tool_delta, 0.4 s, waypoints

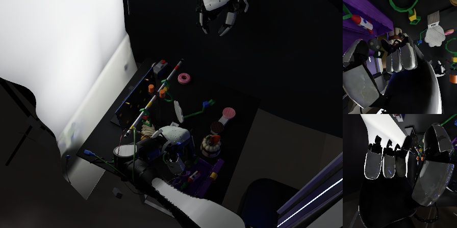R 148 632 737, -11 82 -56, 98 0 -20, 30, tips 36 99 71, 38 44 76, 22 74 7, 37 72 -7, 50 71 -23. L 54 764 308, 67 63 -38, 34 20 92, 28, tips 25 -97 78, 24 -43 79, 19 -76 9, 34 -74 0, 49 -77 -18. Camera 832, 0 84 54, 100 0 0

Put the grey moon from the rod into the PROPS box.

R500500500500500500505t500500500i500501500 L510512516513503502472
